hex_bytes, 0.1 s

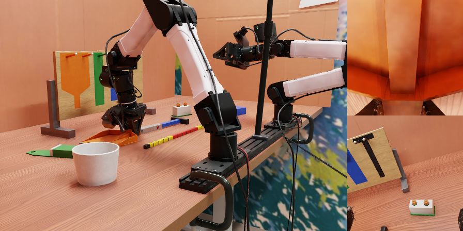R 186 39 1347, -82 18 55, 58 28 77, 98. L -132 263 1099, 13 98 17, -80 0 60, 27. Camera 277, 0 19 98, 100 0 0

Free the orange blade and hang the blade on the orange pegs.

80984080576482A8C568E7FC7F77A180080280EFFF
